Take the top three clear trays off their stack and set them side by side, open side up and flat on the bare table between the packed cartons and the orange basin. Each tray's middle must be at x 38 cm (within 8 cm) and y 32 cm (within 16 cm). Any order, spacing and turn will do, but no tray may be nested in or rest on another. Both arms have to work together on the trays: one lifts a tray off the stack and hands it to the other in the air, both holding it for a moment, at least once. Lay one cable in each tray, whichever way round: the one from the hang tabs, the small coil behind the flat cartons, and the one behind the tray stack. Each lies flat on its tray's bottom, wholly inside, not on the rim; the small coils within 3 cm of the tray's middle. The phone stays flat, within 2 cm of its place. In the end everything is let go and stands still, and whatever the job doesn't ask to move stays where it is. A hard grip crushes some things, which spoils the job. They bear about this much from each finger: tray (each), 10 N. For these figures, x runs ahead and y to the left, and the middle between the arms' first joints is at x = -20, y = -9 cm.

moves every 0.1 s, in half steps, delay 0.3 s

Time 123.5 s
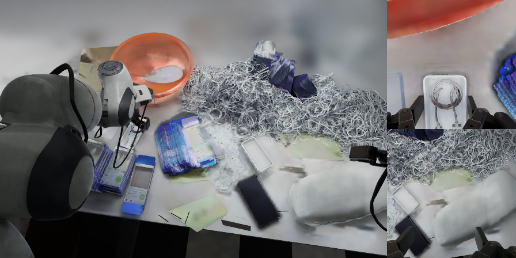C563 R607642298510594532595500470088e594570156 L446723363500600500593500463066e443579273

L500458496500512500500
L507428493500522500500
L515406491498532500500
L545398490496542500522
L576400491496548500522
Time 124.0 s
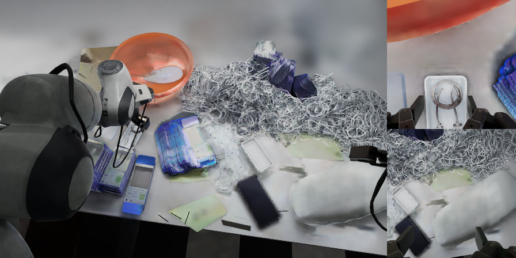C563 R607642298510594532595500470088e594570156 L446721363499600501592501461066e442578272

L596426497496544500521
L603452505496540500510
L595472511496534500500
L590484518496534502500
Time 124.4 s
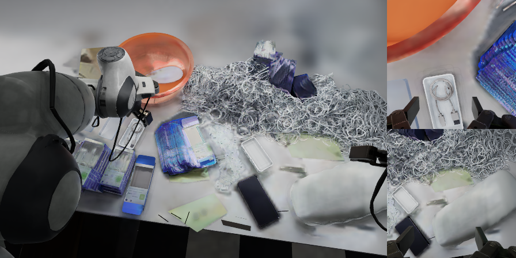C563 R607642298510594532595500470088e594570156 L452708364500600501584501446083e442573266

L588490522496532502500
L587494526496532502500
L589496528496532502500
L591498530496532502500
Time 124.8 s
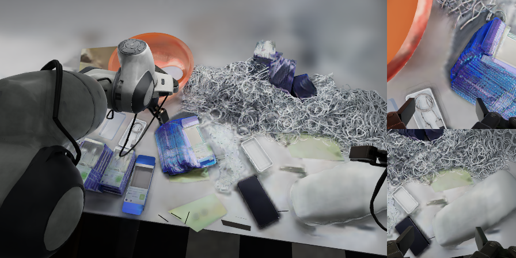C563 R607642298510594532595500470088e594570156 L466703364500600502575501434088e444572264

L589498530496532502500
L593498532496532502500
L593498532496530502500
L591498532496530502500
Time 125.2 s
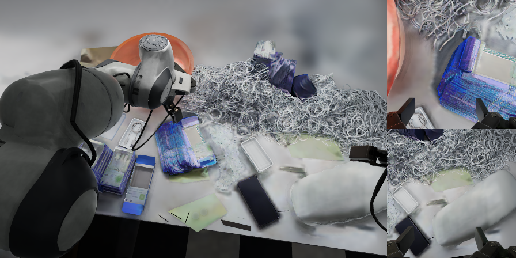C563 R607642298510594532595500470088e594570156 L481701366500600502564501423088e448574266

L591508532496532502500
L583516531496532502500
L573522527496530502500
L555522525496524502500
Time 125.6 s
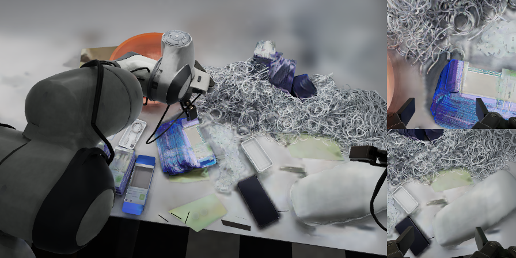C563 R607642298510594532595500470088e594570156 L495700368501600502553501415088e453578269

L536528521496518502500
L520530518496512502500
L511532515496508502500
L509530513496506502500
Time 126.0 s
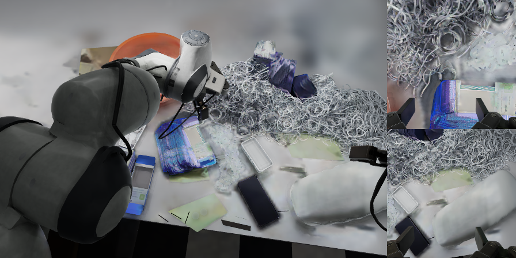C563 R607642298510594532595500470088e594570156 L506703371501600502543501409088e456583272

L509526511
L511522511
L511520511
L511520513
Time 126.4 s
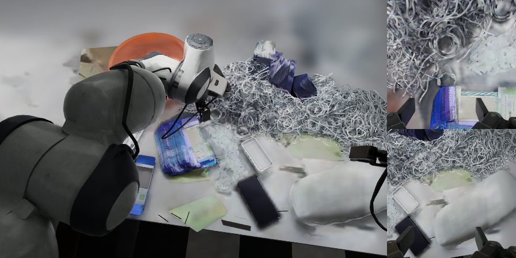C563 R607642298510594532595500470088e594570156 L507707371500600501541501409088e458586275

L511518513
L509514515
L509510515
L507506515
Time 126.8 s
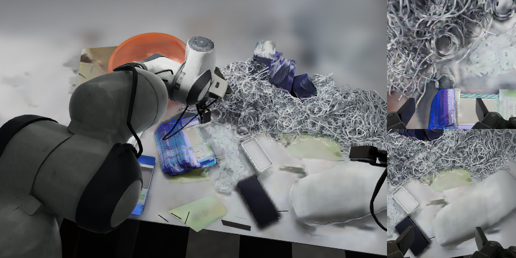C563 R607642298510594532595500470088e594570156 L508709371499600500540500409088e459587275

L507504513
L507502513
L507504511
L505504508
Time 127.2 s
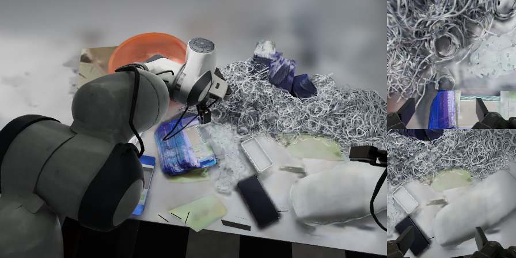C563 R607642298510594532595500470088e594570156 L508711371499600500540500408088e459588276

L498504504
L496500500
L496498498
L497496494
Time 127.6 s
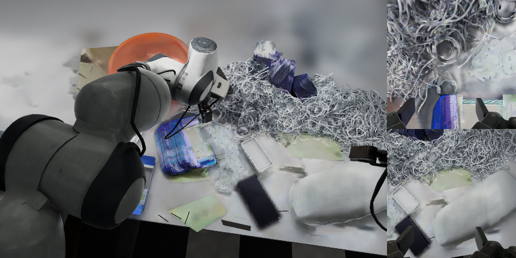C563 R607642298510594532595500470088e594570156 L509711373499600501539501408088e459589277

L499496494
L499496494
L499496494
L498498496
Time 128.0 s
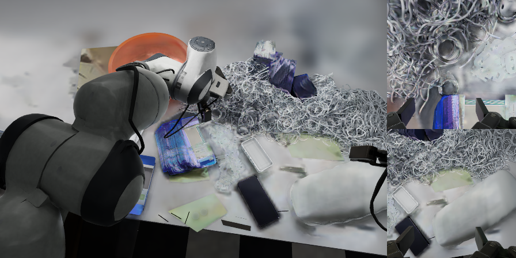C563 R607642298510594532595500470088e594570156 L509712373500600500539500408088e459590278

L498498496
L498496498
L498496498
L498496498
L498496498
L498498498
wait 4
L500506498500490500470
L502512500500482500470
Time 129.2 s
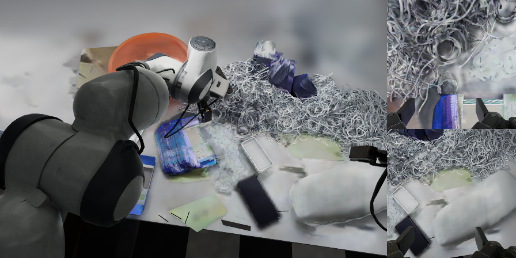C563 R607642298510594532595500470088e594570156 L509711373500600500539500408088e459590278

L502516502500474500470
L502516502500476500486
L506522503500472500500
L509526505502470500500
